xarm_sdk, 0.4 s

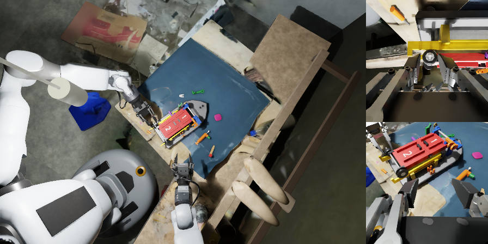R 443 -74 136, 46 63 -63, 81 -58 1, 59. L 410 147 62, 0 -82 -57, 100 -2 3, 32. Camera 463 -40 1087, 8 11 -99, 81 -59 0
right.set_servo_cartesian([443.3, -74.1, 135.7, 179.4, -51.1, 54.9])
right.set_gripper_position(514)
left.set_servo_cartesian([410.4, 147.3, 62.1, 177.1, 55.1, 86.4])
left.set_gripper_position(279)

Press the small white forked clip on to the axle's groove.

right.set_servo_cartesian([443.5, -74.2, 135.8, 179.4, -51.1, 54.9])
right.set_gripper_position(517)
left.set_servo_cartesian([427.0, 182.5, 94.1, 179.0, 52.8, 93.9])
left.set_gripper_position(330)
